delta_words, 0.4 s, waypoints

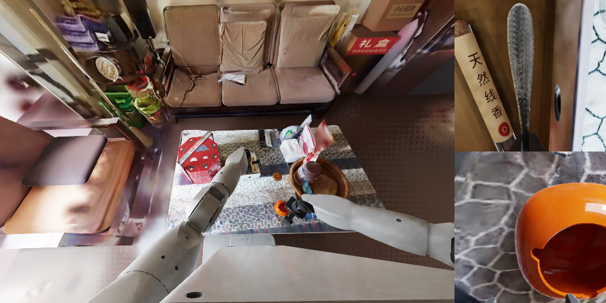R 354 898 139, 1 100 1, -71 0 71, 36. L 121 937 395, 19 97 -12, 12 -14 -98, 4. Base. Camera 997, -2 86 52, 100 2 0

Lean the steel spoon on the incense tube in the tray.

R right 0 open 2 L left 6 down 14 away 1 tipleft 1 close 4 B500500500
